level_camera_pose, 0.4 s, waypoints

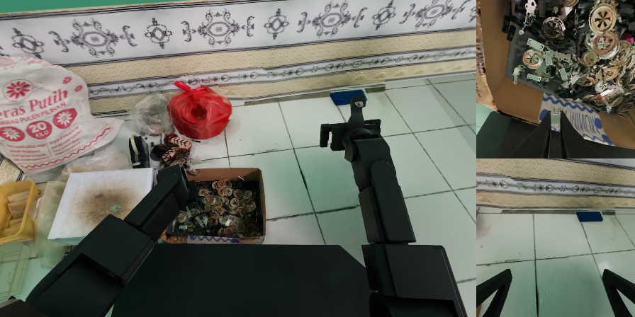R 305 483 391, 10 52 85, 99 -17 -1, 99. L -162 688 212, 7 98 -21, 93 0 36, 9. Base. Camera 835, 1 86 50, 100 -1 0
R576621348510552585599483499099 L459672303507598479593500536009 B500500500

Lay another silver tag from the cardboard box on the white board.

L421668313507599489591498541008
